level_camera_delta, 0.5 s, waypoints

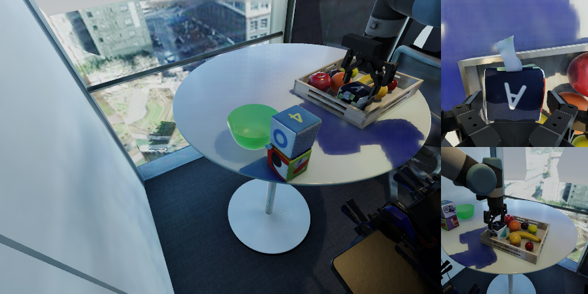R 390 376 580, 0 100 0, -43 0 90, 85. Camera 463, -7 72 69, 100 9 0

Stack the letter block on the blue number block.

R499525499500500500496
